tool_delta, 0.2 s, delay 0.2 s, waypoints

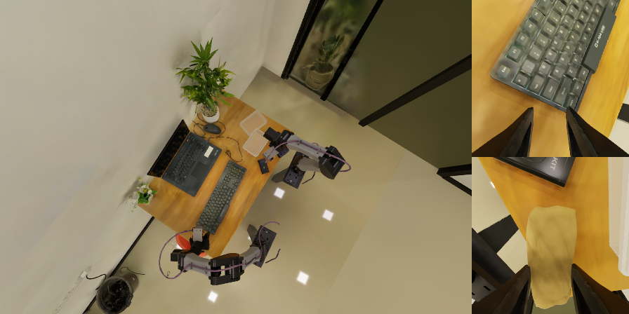R 259 1230 269, 7 100 -2, -61 6 79, 42. L -161 1261 -207, 26 84 48, 96 -29 -1, 35. Camera 1307, 1 98 18, 100 -1 0

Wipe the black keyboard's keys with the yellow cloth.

R495506536495503492492 L504488490505494520507
